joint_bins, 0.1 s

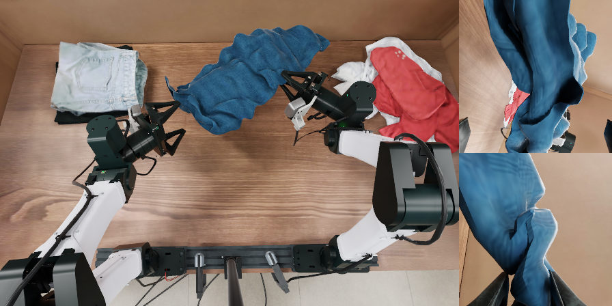R joints -1 109 49 64 -58 -78, 447 -122 231, 56 83 4, 10 -12 99, 27. L joints 4 76 31 23 49 -86, 350 152 203, 66 -71 -25, 34 -2 94, 95. Camera 62 27 790, 31 -1 -95, -2 -100 0

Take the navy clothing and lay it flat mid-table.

128 128 128 128 128 128 0 126 132 130 129 126 127 255
